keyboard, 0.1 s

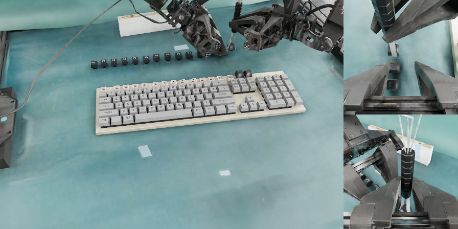R 154 389 656, -80 13 59, 60 1 80, 11. L 127 452 636, 73 68 12, 17 -1 -99, 31. Camera 487, 1 74 67, 100 -1 0

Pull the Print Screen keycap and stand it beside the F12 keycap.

R> f1 x11 L> d1 f1 w3
